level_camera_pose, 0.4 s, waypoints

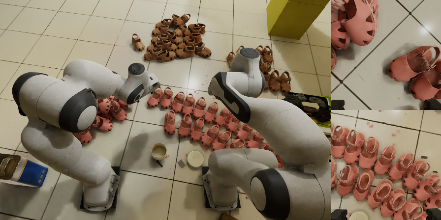R 305 787 505, 1 100 -1, 100 -1 3, 78. L -102 931 594, 4 99 14, 83 -11 55, 78. Camera 1109, 1 88 48, 100 -1 0
R576697376501600499600499503078 L474733399504599514583489555078

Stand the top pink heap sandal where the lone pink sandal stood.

L442731412496593535552472581078
